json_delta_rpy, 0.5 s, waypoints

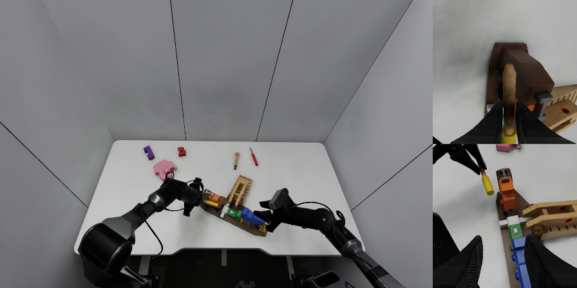R 220 -113 224, 42 69 -59, 81 -57 -10, 34. L 297 109 132, 27 -31 -91, 89 -29 36, 9. Camera -101 59 970, 63 -2 -77, 0 -100 2

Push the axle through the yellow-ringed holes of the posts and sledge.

{"right": {"position": {"x": 51.9, "y": 19.8, "z": -9.1}, "rotation": {"roll": 3.1, "pitch": 0.9, "yaw": 2.7}, "grip": 0.33}, "left": {"position": {"x": 19.2, "y": -46.2, "z": 37.1}, "rotation": {"roll": 0.9, "pitch": -8.2, "yaw": -7.6}, "grip": 0.00}}
